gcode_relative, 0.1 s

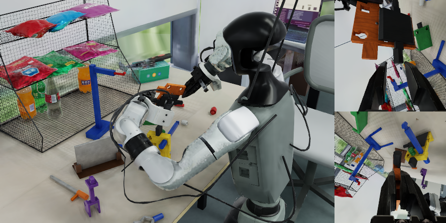R 252 -56 210, 59 37 -72, -78 50 -38, 8. L 307 49 217, 40 -89 -21, 23 32 -92, 26. Camera -261 819 710, 48 -73 -49, -84 -55 0

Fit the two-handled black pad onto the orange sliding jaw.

T1 G91 G1 X0.0 Y0.0 Z0.0 A0.0 B0.0 C0.0 S0.0
T2 G91 G1 X-5.1 Y8.9 Z2.8 A-0.1 B-0.1 C-0.4 S26.4
